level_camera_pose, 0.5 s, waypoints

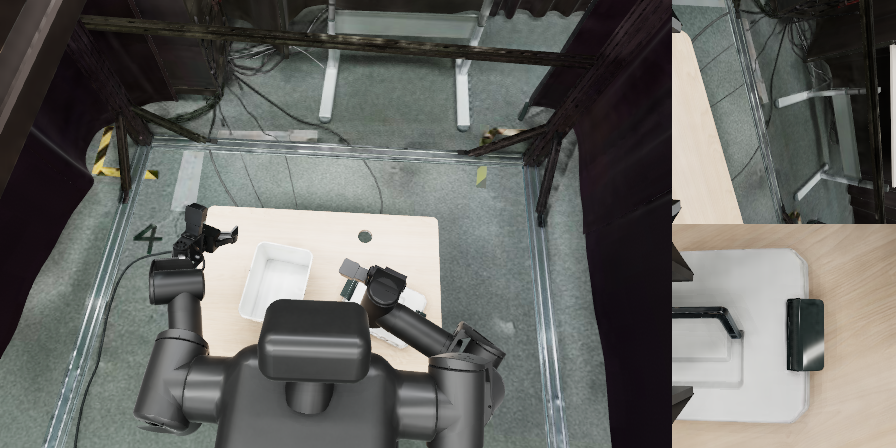R 131 1292 304, -1 100 0, 45 0 89, 76. L -329 1168 503, 27 58 76, 94 1 -34, 107. Camera 1379, 0 92 39, 100 0 0
R533823326499600500545500589076 L418792376527558576594501466107

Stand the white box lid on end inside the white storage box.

R533827326499600500545500589066
